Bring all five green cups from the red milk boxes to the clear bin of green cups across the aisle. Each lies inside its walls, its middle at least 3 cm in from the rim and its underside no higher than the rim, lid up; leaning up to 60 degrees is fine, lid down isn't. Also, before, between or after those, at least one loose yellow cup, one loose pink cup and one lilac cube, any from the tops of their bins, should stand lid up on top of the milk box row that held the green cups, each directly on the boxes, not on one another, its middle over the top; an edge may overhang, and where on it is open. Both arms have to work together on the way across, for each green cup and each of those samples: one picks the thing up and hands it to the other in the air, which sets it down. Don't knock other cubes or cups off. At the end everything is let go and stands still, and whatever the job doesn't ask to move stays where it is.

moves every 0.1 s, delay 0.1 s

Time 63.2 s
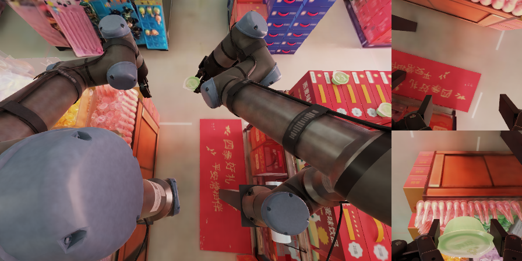C571 R499649352451587501499500400060 L453658354500600499477501597077

L560465482501513500500
L544473484501509500500
L527484489500505500500
L512492496
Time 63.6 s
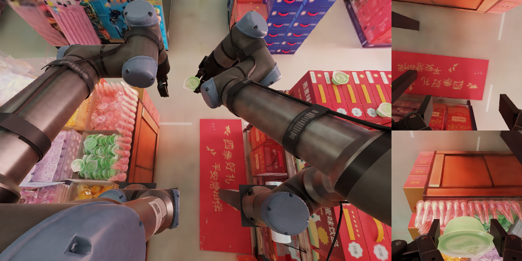C571 R499649352451587501499500400060 L469648349500600500490500599077

L503498500
hold
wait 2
L517493506500503500500
L550482513500509500500
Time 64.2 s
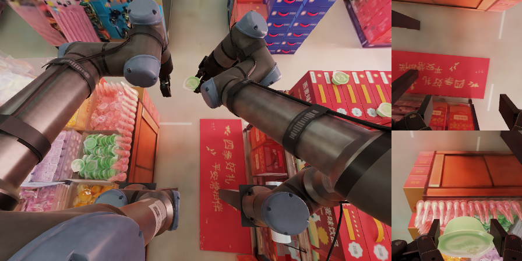C571 R499649352451587501499500400060 L472647348500600500491500600077

L566477515500511500500
L545485508500508500500
L514496502
hold
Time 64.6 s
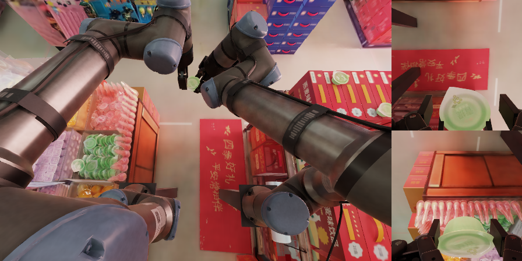C571 R499649352451587501499500400059 L489641352500600500501500600077

hold
hold
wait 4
L504503500500500500511
L508505500500500500511
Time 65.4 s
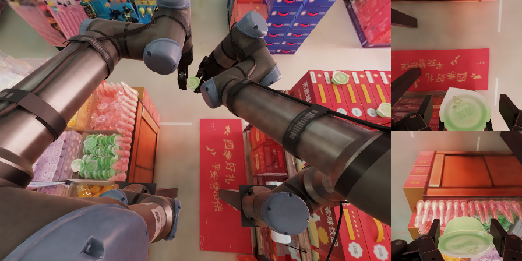C571 R499649352451587501499500400059 L489641352500600500501500600077

L510508500500500500511
L507508500
L504510500
L502510500
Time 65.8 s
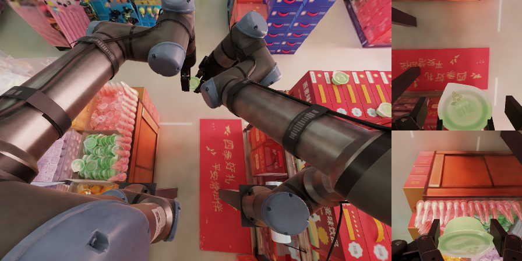C571 R499649352451587501499500400059 L491643352500600500501500600087

L501510499
L500509500
L500508500
L501506500
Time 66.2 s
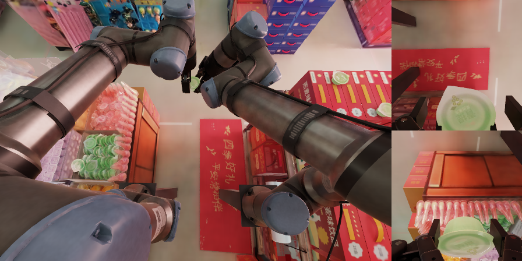C571 R499649352451587501499500400059 L491647352500600500501500600087

L501503499500500500460
L501502499500500500460
L500501500500500500460
L500500500500500500474
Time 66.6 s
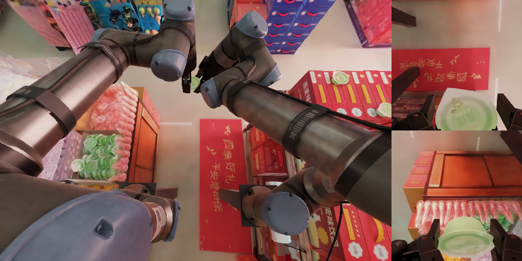C571 R499649352451587501499500400059 L491648352500600500501500600067

L500500500499500500485
L500500500499500500485
L500500500500500500485
hold
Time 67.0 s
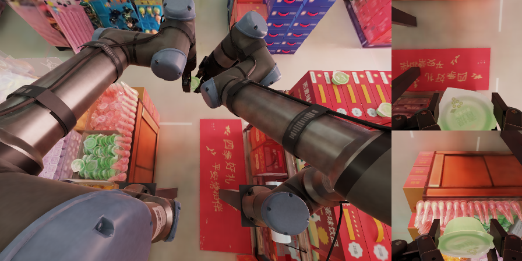C571 R499649352451587500499500400059 L491648352500600500501500600061

hold
hold
hold
R500500500500500501529
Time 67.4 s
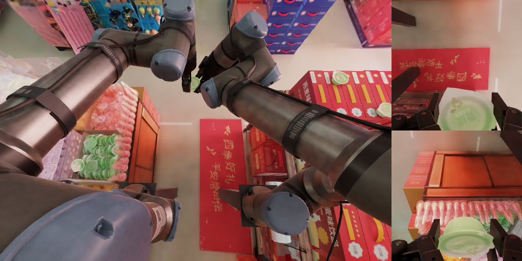C571 R499649352451587501499500400059 L491648352500600500501500600061

R500500500500500501529
R500500499500500501529
R501501499500500500520
R502501500500500499509
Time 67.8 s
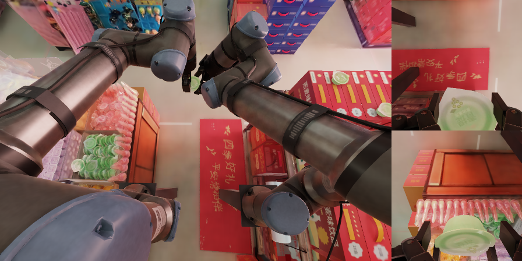C571 R498648352450586501499500400083 L491648352500600500501500600061

R501501500
R502502500
hold
hold
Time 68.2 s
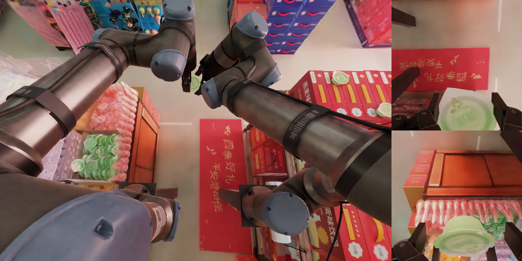C571 R499649352450587501499500400088 L491648352500600500501500600061

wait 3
R501495500 L500497500
R501488500 L500494500
R501483500 L500491500
R501482501 L501488501
R501483501 L501488501
R501482501 L500488501
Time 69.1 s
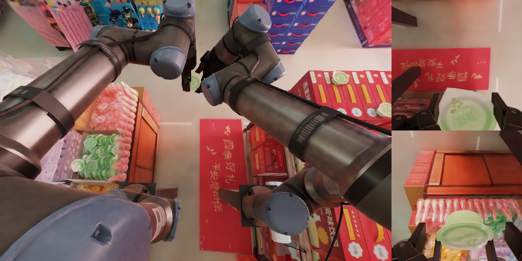C571 R499644352451587500499500400088 L491646352500600500501500600061

R501487500 L500491501
R501493500 L500494501
R500498500 L500497502
L500498501
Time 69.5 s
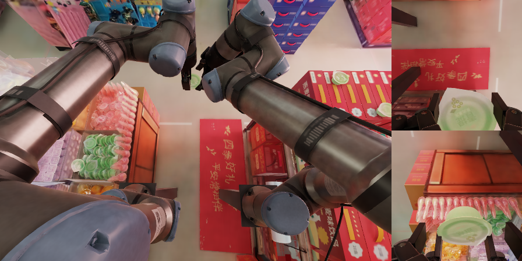C571 R499639352450587501499500400088 L491643352500600500501500600061

L500498501
L500498501
L500498501
L500498501
L500498501
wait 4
L496503503500498500490
L484511510500495500490
L465523520499490500490
L444537526499485500490
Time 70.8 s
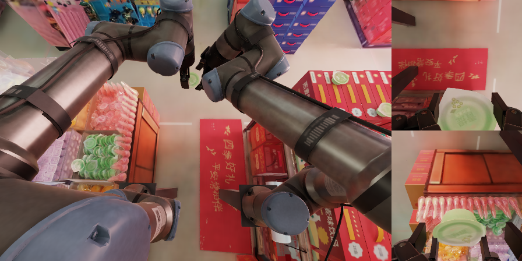C571 R499639352450587501499500400088 L488644355500600501498499600061

L425548530499480500490
L408558528500476500490
L392565523499472500490
L379570511499469500490
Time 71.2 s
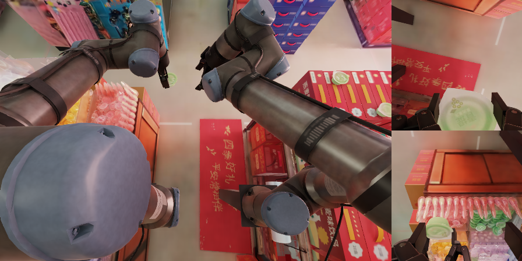C571 R499639352450587501499500400088 L460661365500600500473499596061

L371574497499467500490
L367576479500465500490
L415549480500477500490
L417548468499476499490
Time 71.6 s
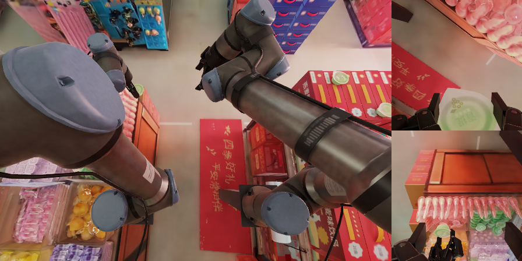C571 R499639352450587501499500400088 L415686364499600500437499578061

L414551455499474499490
L385569429499463499490
L401563419500464500490
L417558413500465500490
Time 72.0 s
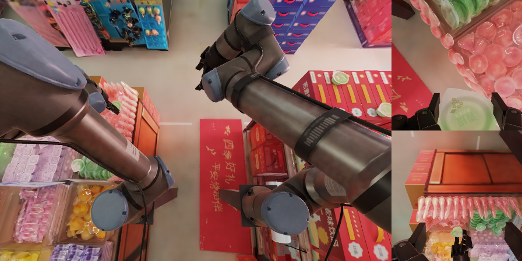C571 R499639352450587501499500400088 L382705346500600500414500550061

L434551411500468500490
L450543414499470499490
L464536421499473499490
L475529431500476499490
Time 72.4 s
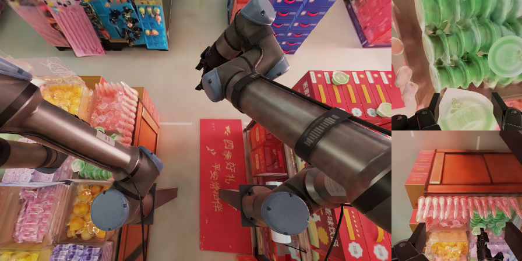C571 R499639352450587501499500400088 L358722315500600500401500513061

L485523443500481500490
L492516457500486499490
L497510474500492499490
L500505488500496499490
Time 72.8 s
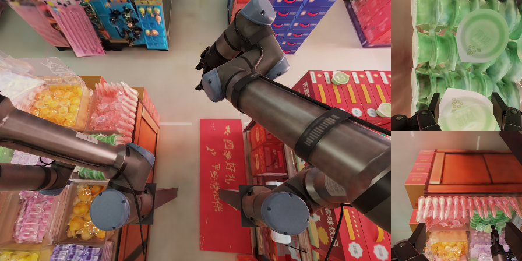C571 R499639352450587501499500400088 L352730295500600500401500489061

L502502497
L503501500
L503501500
L503501500
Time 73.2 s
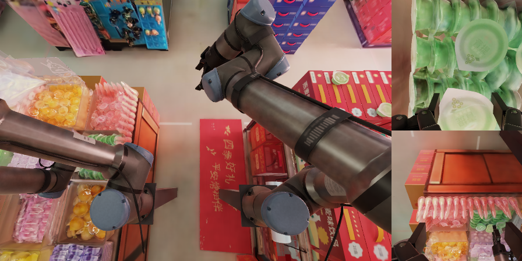C571 R499639352450587501499500400088 L352730294500600500401500488061

L502501499
L502501499
L502501499
L502501499
L502501499
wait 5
R504501504500502500500
R517502515500505500500
R537504531500511500500
R560507547500517500500
R581510556500522500500
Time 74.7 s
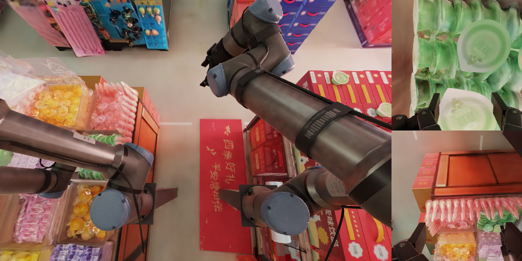C571 R510640361451587506488500401088 L352731294500600500401500488061

R602513561500526500500
R622515560500530500500
R640517554500532500500
R595512532500521500500
